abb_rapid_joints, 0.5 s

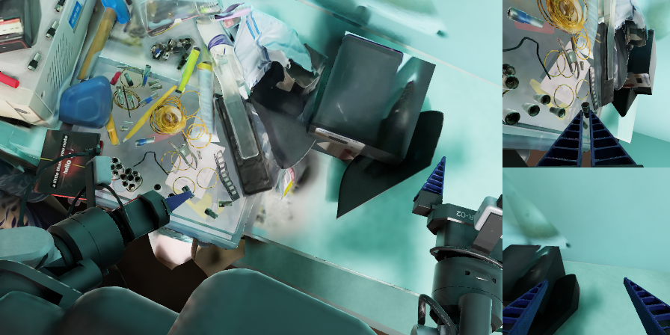R joints 11 -19 5 -136 -11 40 -82, 436 -218 193, 95 15 -26, 15 -99 -1, 103. L joints 31 68 -31 -145 -27 29 -46, 240 174 100, 72 -36 -59, 38 -51 77, 10. Camera 129 7 1084, 19 9 -98, 41 -91 0
T_ROB_R: MoveAbsJ [11.1,-18.8,4.7,-135.8,-11.0,39.9,-81.9], vmax, fine, tool0;
T_ROB_R: g_MoveTo 103.4;
T_ROB_L: MoveAbsJ [31.3,68.0,-30.5,-145.3,-27.3,28.6,-45.6], vmax, fine, tool0;
T_ROB_L: g_MoveTo 10.4;

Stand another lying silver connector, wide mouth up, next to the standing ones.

T_ROB_L: MoveAbsJ [40.2,57.3,-33.3,-144.0,-51.9,29.5,-32.8], vmax, fine, tool0;
T_ROB_L: g_MoveTo 0.0;
